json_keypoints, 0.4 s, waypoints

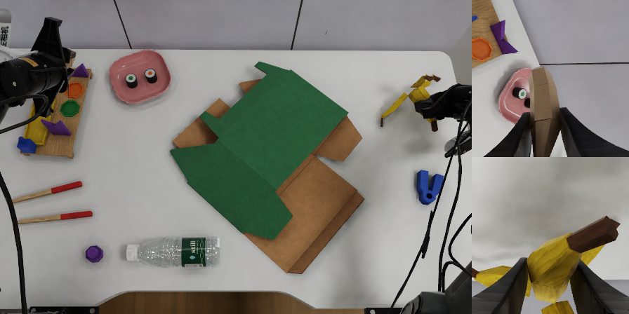R 460 -423 60, 40 38 -83, -46 87 18, 37. L 453 299 216, 70 -8 -71, 67 -27 69, 26. Camera -5 2 856, 39 -1 -92, 0 -100 1
{"right": {"points": [411.2, -468.7, 159.7, 472.9, -447.6, 55.0, 446.6, -397.7, 65.2]}, "left": {"points": [369.2, 308.5, 301.6, 468.8, 292.9, 232.5, 437.7, 305.5, 200.5]}}

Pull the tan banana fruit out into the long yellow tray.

{"right": {"points": [411.7, -473.9, 153.3, 478.8, -465.8, 46.7, 444.0, -396.9, 58.7]}, "left": {"points": [373.4, 349.7, 279.8, 469.1, 354.9, 206.9, 456.9, 364.3, 194.2]}}
